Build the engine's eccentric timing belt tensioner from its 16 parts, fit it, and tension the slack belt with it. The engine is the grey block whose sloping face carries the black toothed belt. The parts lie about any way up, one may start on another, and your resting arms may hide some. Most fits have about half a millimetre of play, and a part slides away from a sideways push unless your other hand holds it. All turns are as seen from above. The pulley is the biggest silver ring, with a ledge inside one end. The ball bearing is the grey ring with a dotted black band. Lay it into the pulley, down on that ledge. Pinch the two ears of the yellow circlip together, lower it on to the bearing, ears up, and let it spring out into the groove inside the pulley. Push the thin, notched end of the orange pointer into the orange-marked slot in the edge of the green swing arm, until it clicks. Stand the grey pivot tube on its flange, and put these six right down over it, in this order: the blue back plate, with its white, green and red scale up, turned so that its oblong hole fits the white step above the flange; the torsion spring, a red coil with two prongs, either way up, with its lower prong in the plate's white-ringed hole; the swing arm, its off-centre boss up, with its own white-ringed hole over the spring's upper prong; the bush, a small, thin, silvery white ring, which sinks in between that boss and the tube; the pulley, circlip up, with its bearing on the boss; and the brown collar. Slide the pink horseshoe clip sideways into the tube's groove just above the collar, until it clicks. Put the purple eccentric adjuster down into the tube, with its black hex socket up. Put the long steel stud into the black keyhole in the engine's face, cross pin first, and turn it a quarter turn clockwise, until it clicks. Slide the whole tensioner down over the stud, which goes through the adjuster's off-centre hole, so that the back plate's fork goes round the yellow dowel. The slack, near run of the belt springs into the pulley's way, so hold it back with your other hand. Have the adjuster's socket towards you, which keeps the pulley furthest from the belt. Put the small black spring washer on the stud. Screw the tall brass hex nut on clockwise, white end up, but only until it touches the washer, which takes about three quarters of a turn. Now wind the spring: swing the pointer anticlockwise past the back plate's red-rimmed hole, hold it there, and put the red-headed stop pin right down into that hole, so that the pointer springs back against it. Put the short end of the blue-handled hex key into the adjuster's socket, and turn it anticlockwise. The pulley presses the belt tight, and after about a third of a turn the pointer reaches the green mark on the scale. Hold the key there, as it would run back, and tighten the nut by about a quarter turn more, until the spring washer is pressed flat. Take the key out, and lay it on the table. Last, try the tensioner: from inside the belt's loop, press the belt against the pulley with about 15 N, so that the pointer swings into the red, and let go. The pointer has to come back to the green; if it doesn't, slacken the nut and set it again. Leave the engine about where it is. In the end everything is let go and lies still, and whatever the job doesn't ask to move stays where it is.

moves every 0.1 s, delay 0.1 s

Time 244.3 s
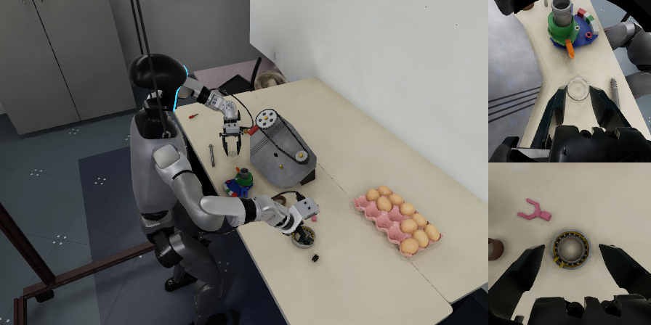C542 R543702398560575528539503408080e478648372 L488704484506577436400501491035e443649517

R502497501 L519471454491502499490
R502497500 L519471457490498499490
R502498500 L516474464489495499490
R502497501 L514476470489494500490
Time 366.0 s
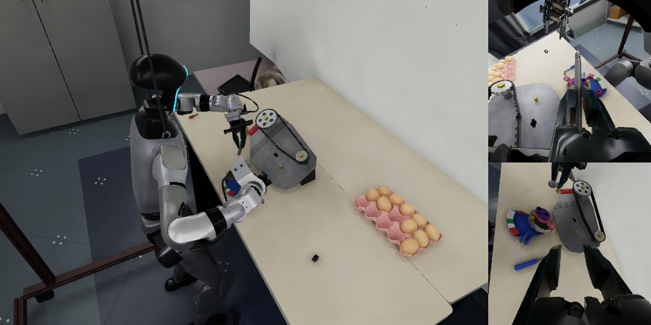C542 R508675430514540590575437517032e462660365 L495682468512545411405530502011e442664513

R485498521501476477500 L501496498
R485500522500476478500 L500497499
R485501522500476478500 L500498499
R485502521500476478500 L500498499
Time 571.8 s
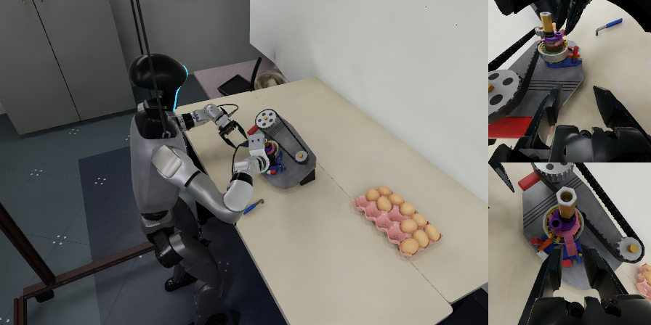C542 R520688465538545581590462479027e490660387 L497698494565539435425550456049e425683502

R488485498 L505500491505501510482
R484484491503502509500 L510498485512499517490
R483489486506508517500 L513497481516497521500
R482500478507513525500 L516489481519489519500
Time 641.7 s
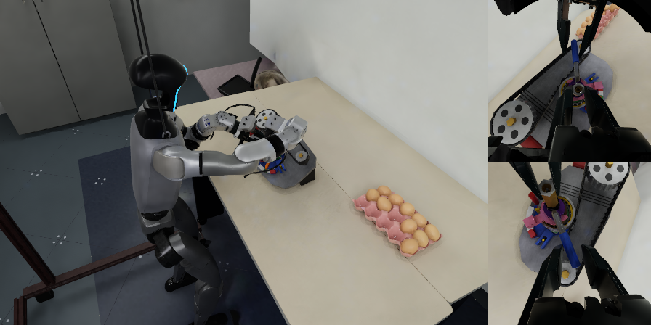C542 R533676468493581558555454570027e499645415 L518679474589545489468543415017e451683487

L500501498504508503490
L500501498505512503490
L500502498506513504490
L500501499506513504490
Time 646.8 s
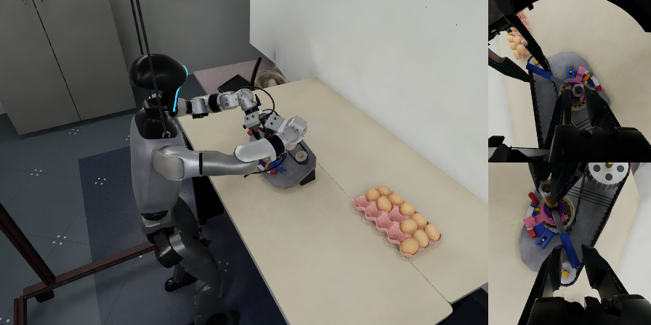C542 R533676468493581558555455570027e499645415 L517680472541579453411545499019e457662504

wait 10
L500501501499499501514
L500500501499499501512
L500500501499499501509
L502496501
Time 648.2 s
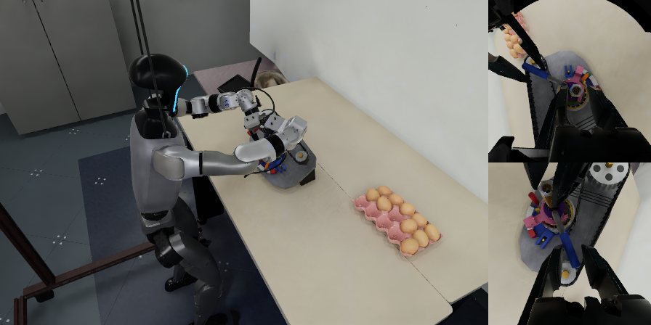C542 R533676468493581558555455570027e499645415 L517681472539580454410544499030e457662504

L502496501
L502497501
L502496500
L502496500
L502496501
L502496501
L502496501
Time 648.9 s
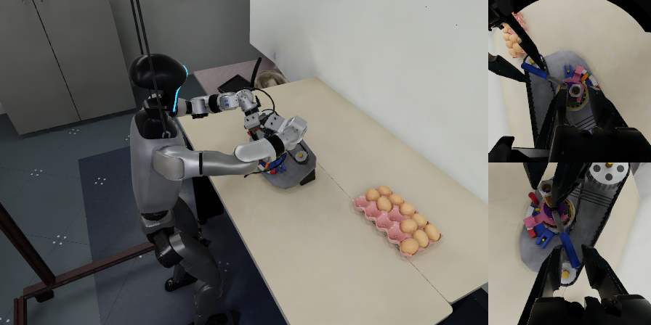C542 R533676468493581558555455570027e499645415 L517682472539580454410543499030e457662504

L502496501
L502496501
L502496501
L502496501
L502497501
L501498501
L501498500
hold
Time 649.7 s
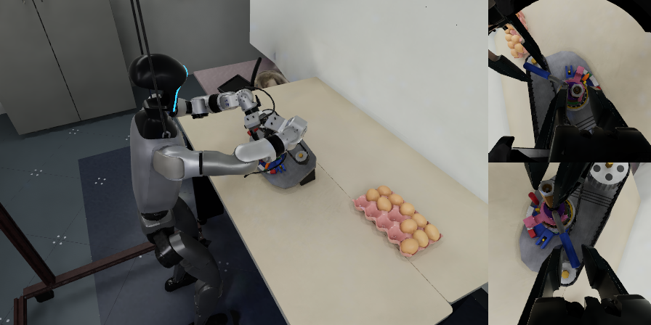C542 R533676468493581558555455570027e499645415 L517681472540579453410544498030e457662505

L496490498
L492482496
L487482501497493497500
L485487509494486496500
L485493516491480494500e476508515
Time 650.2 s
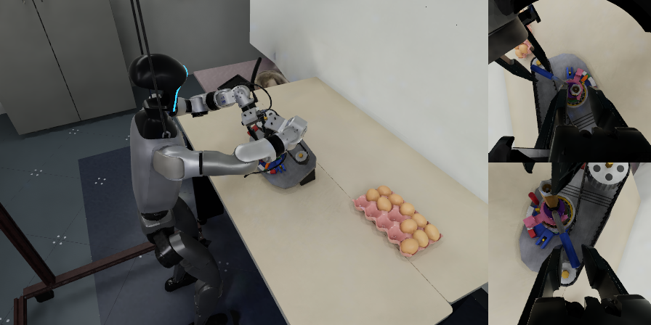C542 R533676468493581558555455570027e499645415 L514677473543577454411545493030e455661506

L486494519491478493500e475509513
L486496518491478493500
L487496517491478493500
L489495518492481494500
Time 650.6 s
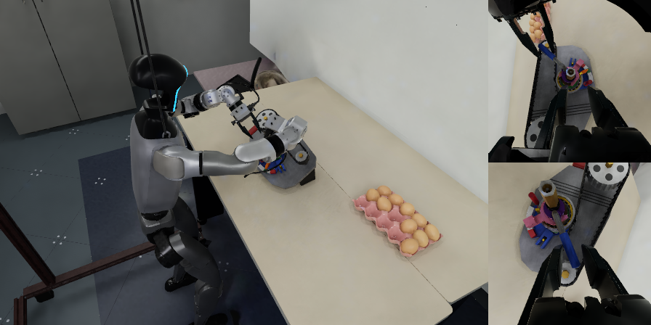C542 R533676468493581558555455570027e499645415 L509676479559569459420548465030e447666510

L491496517494483494500
L496496512497490496500
L499498507500495498500
L500499504
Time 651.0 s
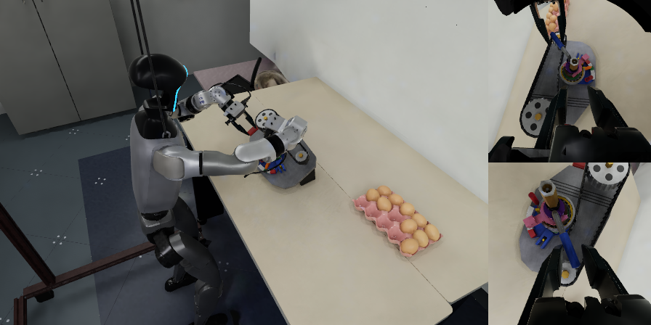C542 R533676468493581558555454570027e499645415 L506675483569563464429548449030e442669510

L500500503
L500500502
L500500502
L500501502
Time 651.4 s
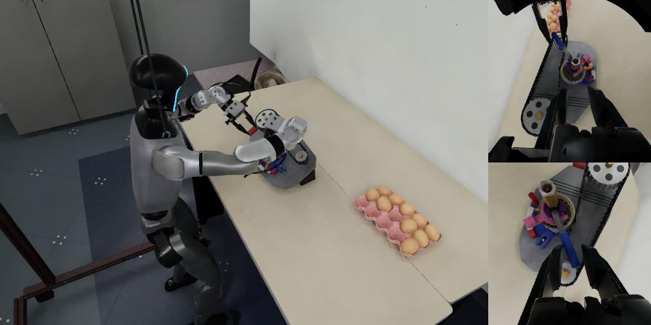C542 R533676468493581558555454570027e499645415 L506675483569563464429549449030e442669510

L500501502
L500501502
L500501502
L501501502
L500501502
hold
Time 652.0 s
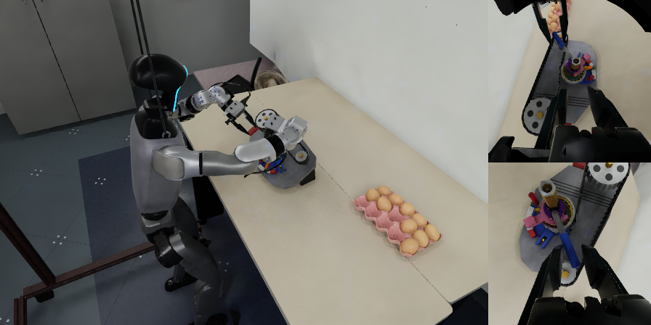C542 R533676468493581558555455570027e499645415 L506675483569563465430549449030e442669510

hold
R497500500497497498500
R494501501496495496500
R491502501493492494500
R490503501492491492500
R490504501492491492500
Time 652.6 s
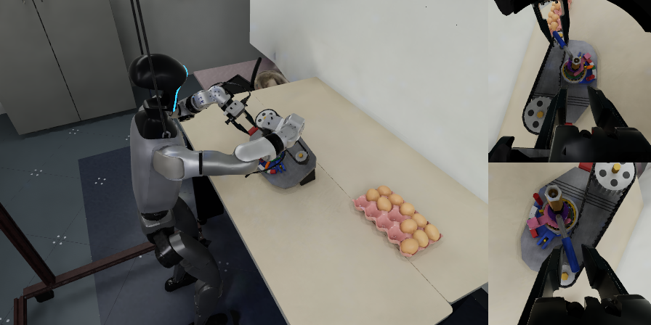C542 R531676469493584554548455575027e499644415 L506674484570563466430549449030e442669511

R490504501492491492500
R491504499491492492500
R491504498491492492500
R492504498492493493500
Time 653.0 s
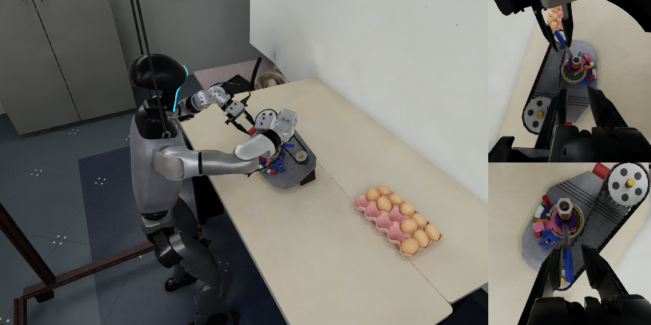C542 R527677470496589546535458584027e499643414 L506675484569563466430549449030e442669511

R493504498493494493500
R497503497495496496500
R500502497497499498500
R502501498
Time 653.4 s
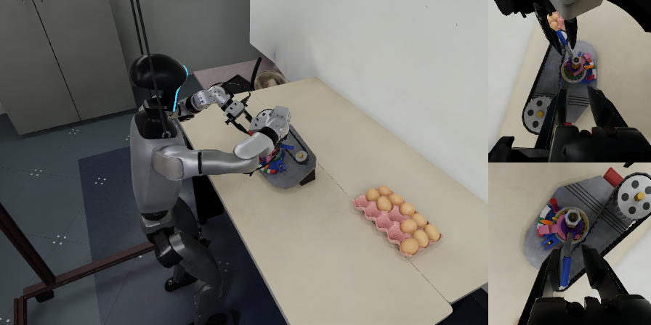C542 R524678470498592540526462589027e499642414 L506675484569563466430549449030e442669511

R502501497
R502501497
R502501497
R502501497
R502501497
R502501497
R502501497
R502501497
R502501498
R502500498
R502501498
R501501498
R501501498
R501501498
R501502498500503500500
R501503497502507501500
R501503497502506502500
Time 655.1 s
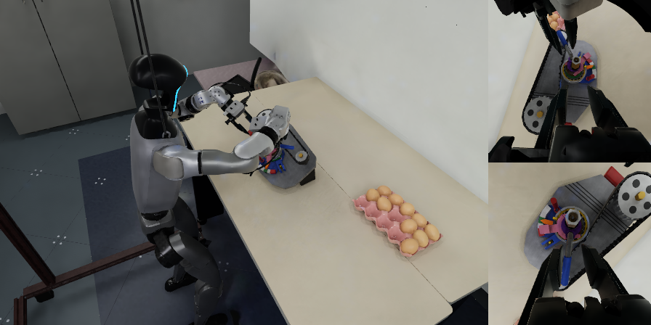C542 R525678470500591541528461588027e499642414 L506675484569563466430549449030e442669511

R500503498501503502500
hold
hold
hold
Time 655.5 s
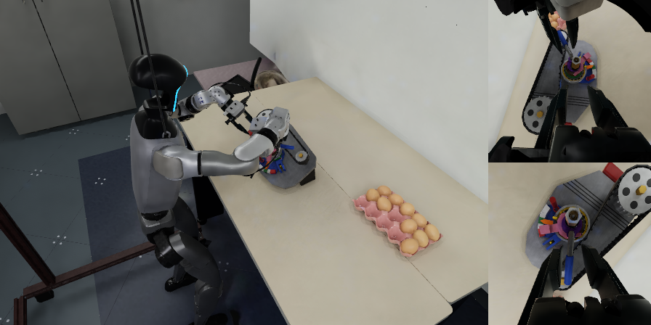C542 R525678470500591541531461587027e499642412 L506675484569563466430549449030e442669511

hold
hold
hold
R500501500500500500473
R500501500500500500473
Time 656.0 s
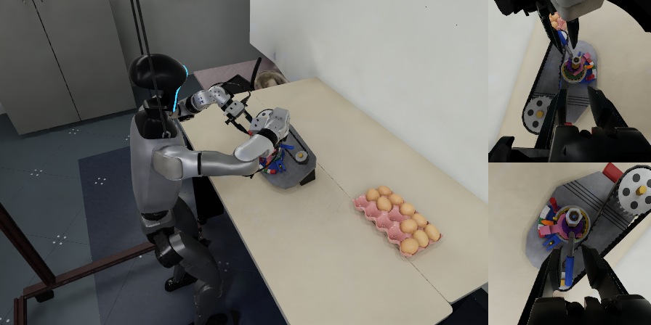C542 R525678470499591541531461587020e499643412 L506675484569563466430549449030e442669511

R500500500500500500486
R500500500500500500492
R500500500500500500492
R500500500500500500492
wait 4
R500499500499499499492
R500499500499498499492
R499498499499499499492
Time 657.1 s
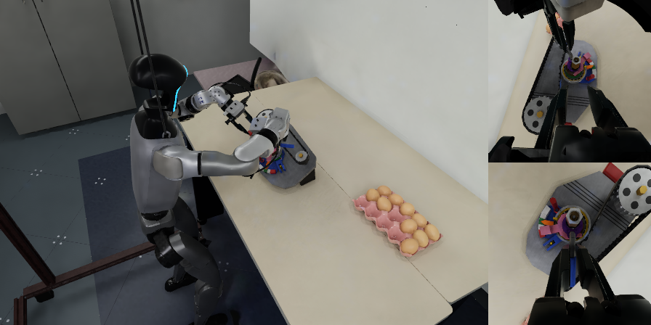C542 R525678470499591541531461587008e499643412 L506675484569563466430549449030e442669511

R499498499500501500492
R499497498501503500492
R499497498501503501492
R499497499500501500492
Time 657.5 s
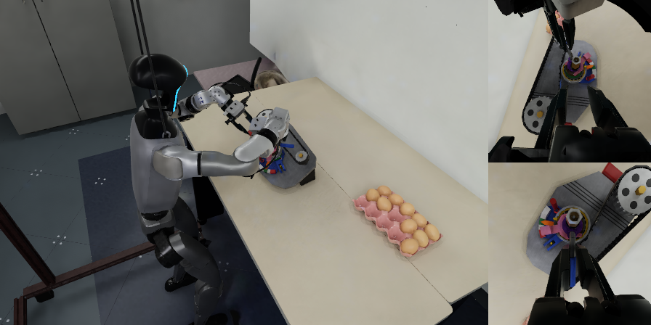C542 R524678469500591542532461586008e499642412 L506675484569563466430549449030e442669511

R499497499499499500492
R499497499498497499492
R499496499498496498492
R499496499499498499492
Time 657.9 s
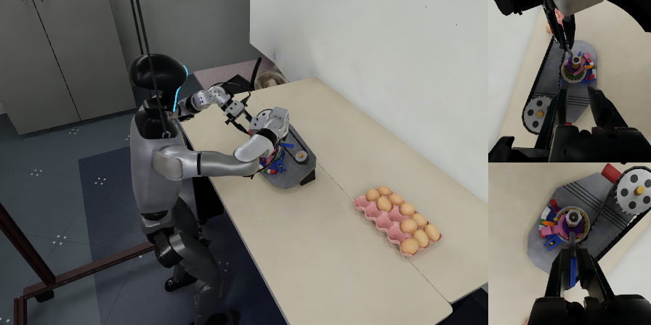C542 R524677469499591541532461586008e499642411 L506675484569563466430549449030e442669511

R499497499500500500492
R499497499
R499496498
R499496499
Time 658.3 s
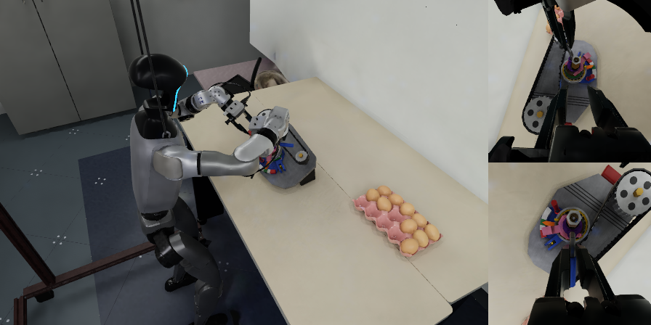C542 R524677469499591541532461587008e499642411 L506675484569563466430549449030e442669511

R499496499
R500497500e499493498
R501497500e499493498
hold
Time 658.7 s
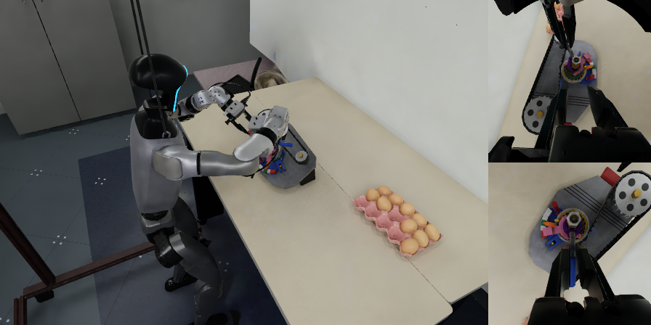C542 R523676469499591541532461586008e499641411 L506675484569563466430549449030e442669511

hold
R501498499
R501498499
hold
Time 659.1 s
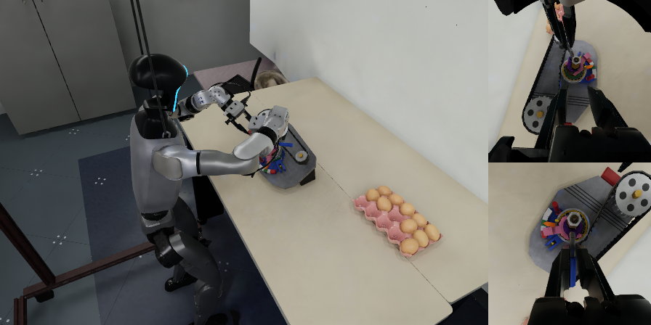C542 R523676469499591541532461587008e499640411 L506675484569563466430549449030e442669511

hold
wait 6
R497493497
R494487494501500500492
R497491481506500504492
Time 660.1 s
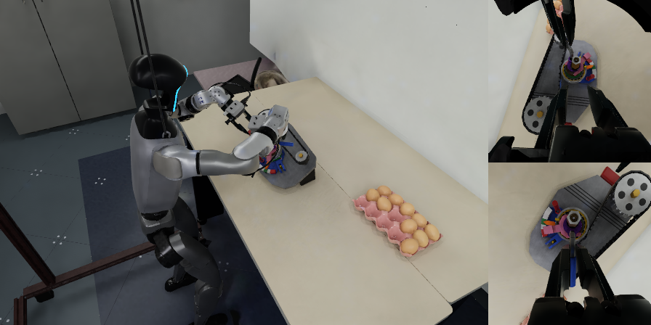C542 R523675468500591541532461586008e498640409 L506675484569563466430549449030e442669511

R501499471511499508492
R505515457514500510492
R504526451515501509492
R504534447512504507492 L507497498503504499470
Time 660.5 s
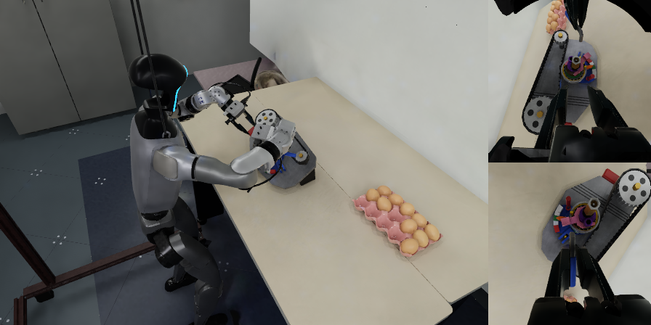C542 R525677454493586551538455581008e497642398 L506675484569563466430549449030e443669511

R502536448510504504492 L514495496506508499470
R500538450507505502492 L525492495512514499484
R499539450504506502492 L531493494515518500500
R498537457501505501492 L533499496515519500500
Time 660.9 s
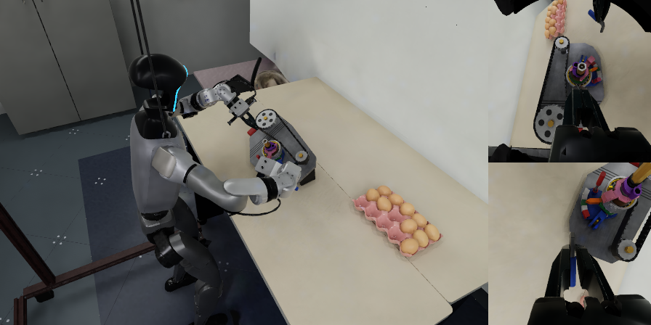C542 R526692435492580560547450572008e491649386 L512672482567565464426555462000e447665510

R497535463500504501492 L533507498513518501500
R497532475 L532511500512516500500
R497530484 L532512501512515499500
R497524491 L528511502510512499500
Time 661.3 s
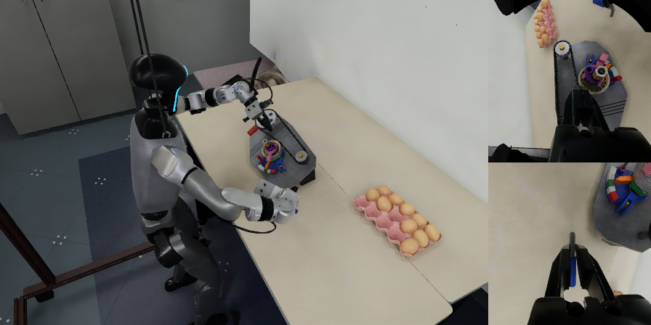C542 R525704425495578562550448569008e489654384 L525674481558572461420560492000e456659507

R498519492 L525509502508510499500
R497512494 L514505501505506500500
R497509494 L506501501502503500500
R496506494 L502498500
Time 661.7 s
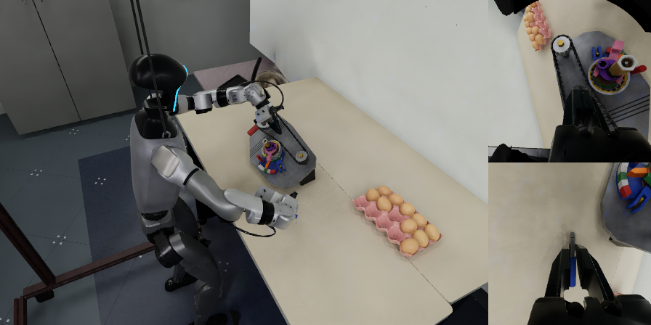C542 R526707424495578562550448570008e490656385 L531677482554575462420560502000e460656503

R497506495 L502496498
R496505496 L502495497
R497505495 L502494496
R497505495 L502494496
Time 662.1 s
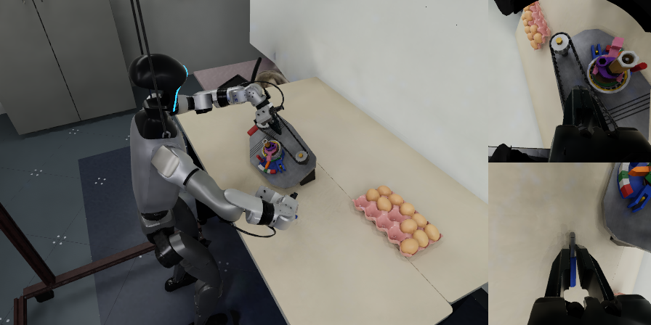C542 R526707424495579562550449570008e490656385 L531677482554575462420560503000e461656503

R497505495 L501496498
R496505496 L501497498
R496505496 L501497498
R496505496 L500497498
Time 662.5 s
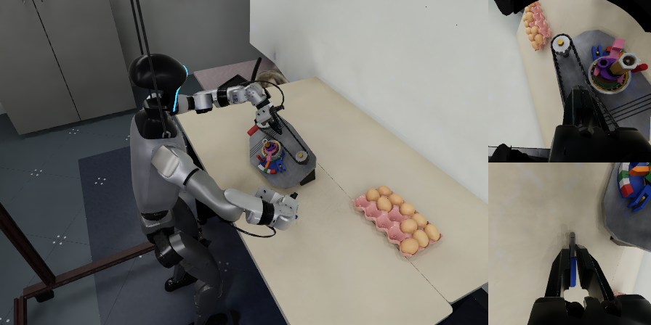C542 R526707424495579562550448570008e490656385 L531677482554575462420560503000e461656503

R497505495 L500497498
R497505495 L501497498
R497505495 L501497498
R496505496 L501497499
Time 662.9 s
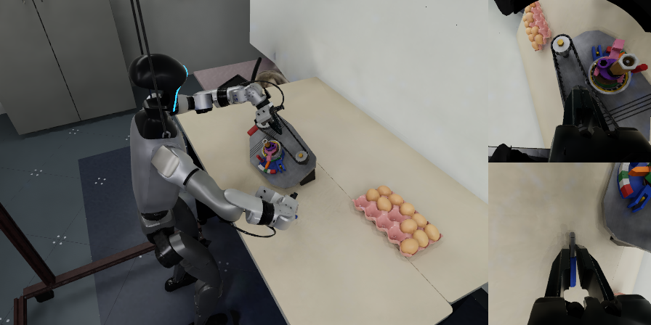C542 R526707423495579562550448570008e490656385 L531677482554575462420560503000e461656503

R496505496 L500497498
R497505496 L500497498
R497505495 L501497498
R497505495 L501497499
R496505496 L501497499
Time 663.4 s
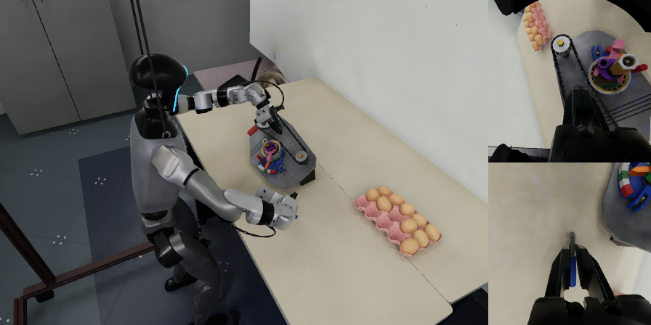C542 R526707424495579562550448570008e490656385 L531677482554575462420560503000e461656503

R496505496 L500497498
R496505496 L500497498
R497505495 L501497498
R497505495 L501497499
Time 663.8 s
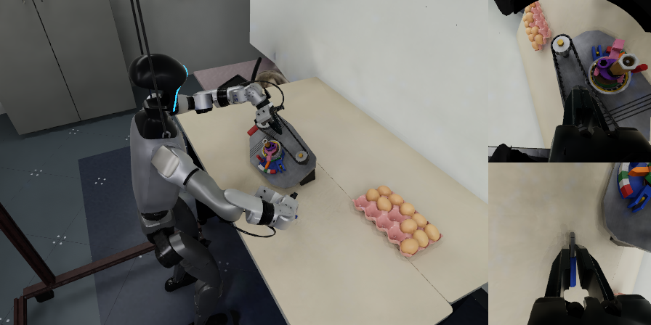C542 R525707423495579562550449570008e490656385 L531677482554575462420560503000e461656503

R498504496 L501497499
R497504497 L500497498
R497504497 L500497498
R498505497500501503492 L501497498
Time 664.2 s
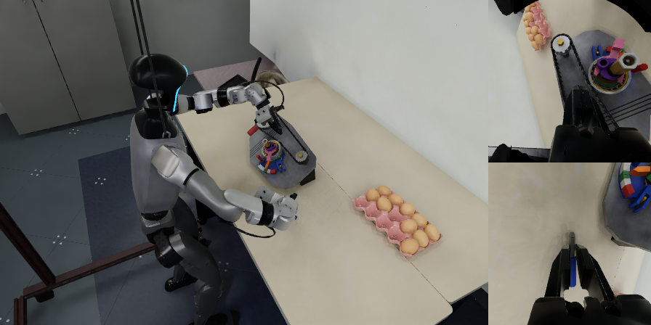C542 R525708423495579561550449570008e490657385 L531677482554575462420560503000e461656503

R498506496501501504492 L501497499
R499506496503501506492 L501497499
R499506496503500506492 L500497498
R499507494502501506492 L500497498
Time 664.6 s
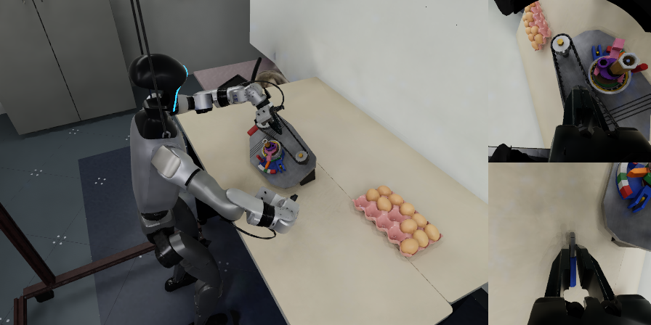C542 R525708424492576565552448568008e491659389 L531677482554575462420560503000e461656503

R497506492500503505492 L500496498
R496506492498502504492 L501497499
R496506494498501503492 L501497499
R496506496 L501497499
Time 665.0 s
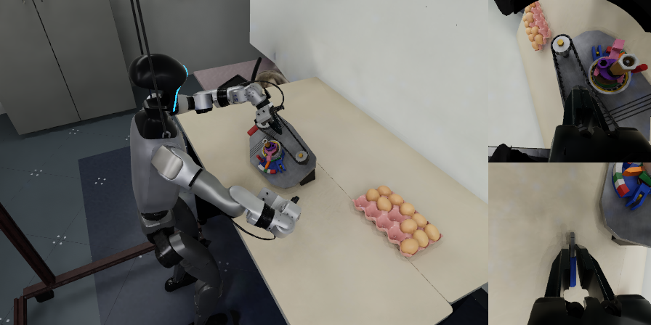C542 R525708424490574567556448565008e492663394 L531677482554575462420560503000e461656503

R496506496 L500497498
R496506496 L500497498
R496506496 L500497498
R496506496 L500498499
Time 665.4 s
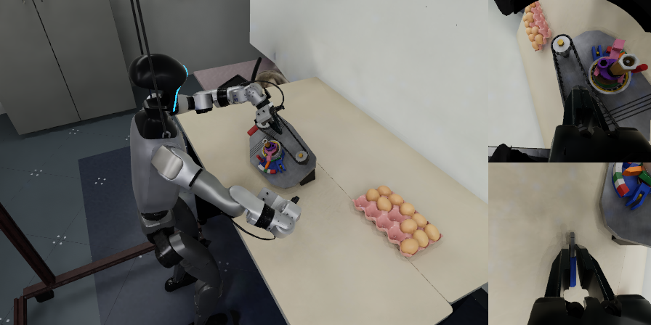C542 R525708424491574567556448565008e493663394 L531677482554575462420560503000e461656503

R496506496 L501498499
R496506496 L501498499
R496506496 L500498499
R496506496 L500497499
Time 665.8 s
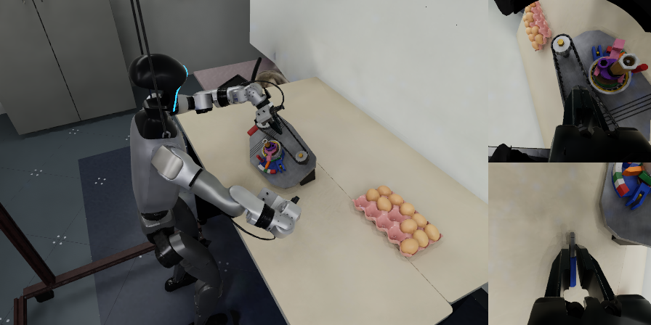C542 R525708424491574567556448565008e493663394 L531677482554575462420560503000e461656503

R496506496 L500498499
R496506496 L500498499
R496506496 L500498499
R496506496 L500498499
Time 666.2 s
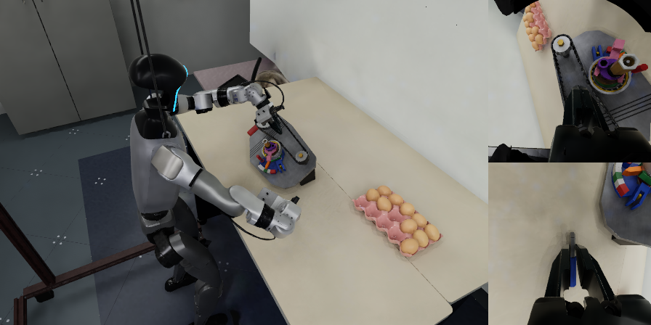C542 R525708424491574567556448565008e493663394 L531677482554575462420560503000e461656503

R496506496498500502514 L500498499
R496506496498500502514 L500498499
R496505497498500501511 L500498500
R498503499
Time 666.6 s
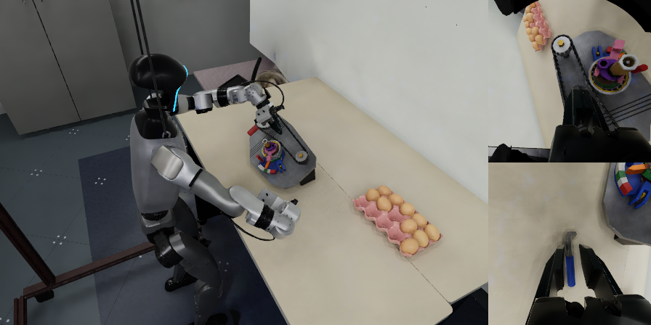C542 R525709423490574566556449565020e492663394 L531677482554575462420560503000e461656503

R498503499
R498503498
R498502498
R498502497
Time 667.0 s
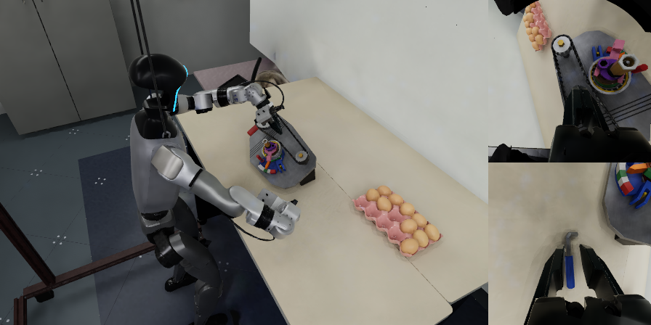C542 R525709423490574566556449565021e492663394 L531677482555575462420560503000e461656503

R498502498
R497503498
R497503498e500502503
R497503497e501503505
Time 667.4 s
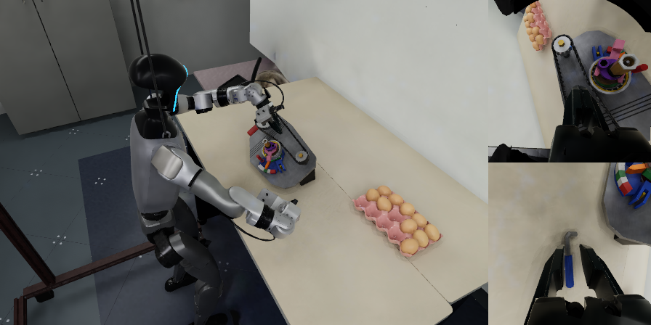C542 R525709423490574566556449565021e492663393 L531676482555575462420560503000e461656503

R498502499e501504507
Re501506508
Re501508509
Re501508509
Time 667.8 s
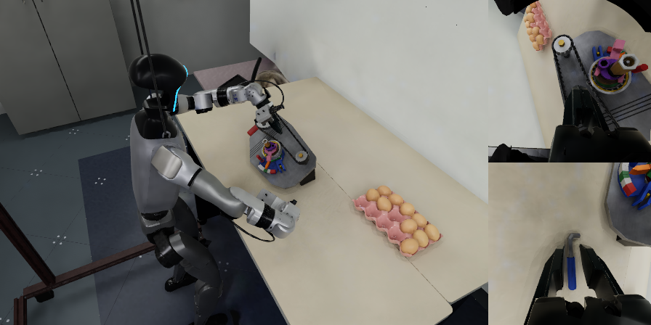C542 R524710423489575565556450566021e492662392 L531676482555575462420560503000e461656503

Re501508509
Re500509509
Re500509508
Re500509508
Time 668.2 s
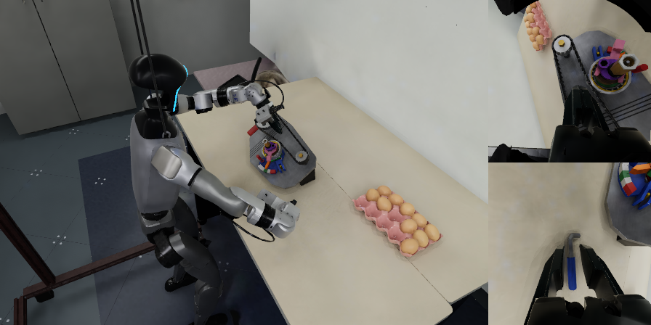C542 R524710423489575565556450566021e492661392 L531676482555575462420560503000e461656503

Re500509508
Re500509508
R500500498e500509508
R500501497e500509508
R500501497e500509509
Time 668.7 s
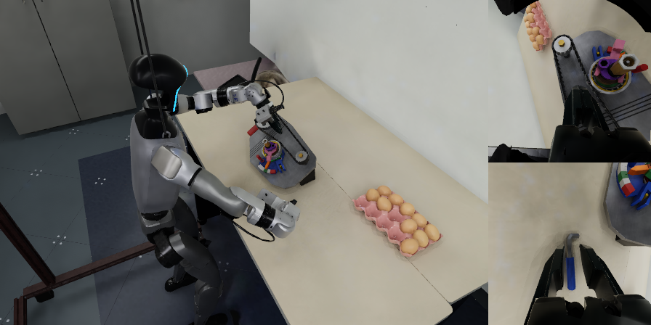C542 R524710423490575566556450566021e492661392 L531676482555575462420560503000e461656503

R500501497e500509508
Re500509508
Re500509508
Re500509507
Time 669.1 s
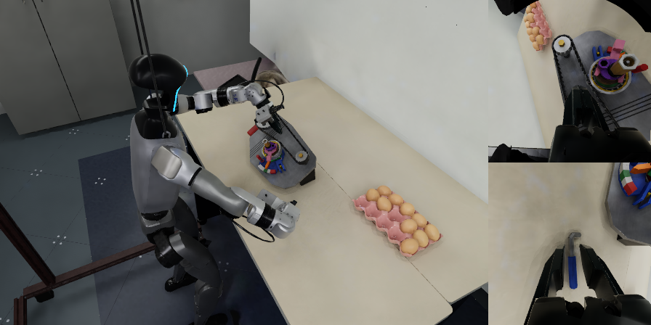C542 R524710423489575565557450566021e492661393 L531676482555575462420560503000e461656503

Re499509507
Re499509506
hold
hold
